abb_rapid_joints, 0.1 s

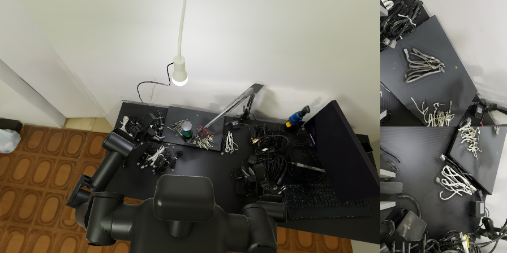R joints 37 -16 -17 -125 -1 36 33, 301 -320 70, 66 26 -70, 37 -93 0, 33. L joints -8 36 -15 -119 15 60 -30, 463 173 157, 50 -50 -71, -71 -71 0, 107. Camera 4 -14 1261, 41 2 -91, 9 -100 2
T_ROB_R: MoveAbsJ [37.0,-15.9,-16.9,-125.2,-1.0,36.3,32.5], vmax, fine, tool0;
T_ROB_R: g_MoveTo 33.1;
T_ROB_L: MoveAbsJ [-8.2,36.4,-15.4,-119.0,15.3,60.2,-30.4], vmax, fine, tool0;
T_ROB_L: g_MoveTo 106.6;

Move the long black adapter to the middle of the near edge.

T_ROB_R: MoveAbsJ [35.8,-16.7,-15.3,-122.5,-0.8,34.6,31.9], vmax, fine, tool0;
T_ROB_R: g_MoveTo 32.9;
T_ROB_L: g_MoveTo 106.3;
